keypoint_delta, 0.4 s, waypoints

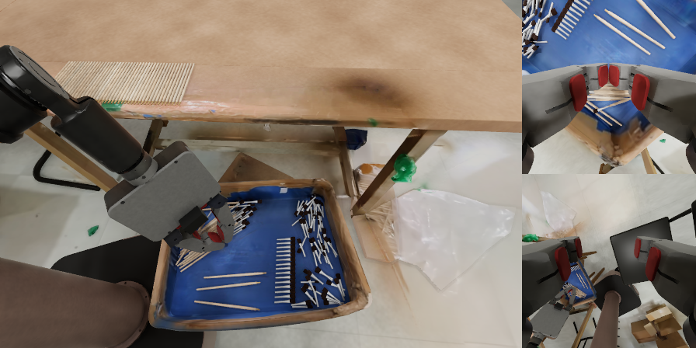R 57 216 -279, 28 96 7, -41 18 -89, 106. L -101 532 154, 29 95 -9, -78 18 -60, 12. Camera 562, -2 85 53, 100 2 0

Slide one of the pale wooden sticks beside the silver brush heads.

R500500500500500500500500500 L512495500492497479500500485
